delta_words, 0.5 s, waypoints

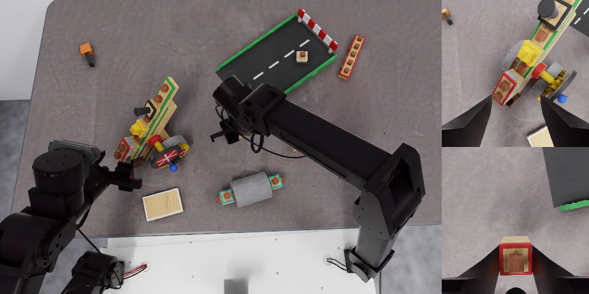R 52 702 265, -7 98 20, 92 -1 39, 31. L -222 575 154, 13 73 67, 98 0 -19, 56. Camera 765, 0 95 30, 100 0 0

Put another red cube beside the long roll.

R left 42 down 28 near 52 tipaway 3 cw 5 tipleft 2 close 31 L ccw 1 open 1
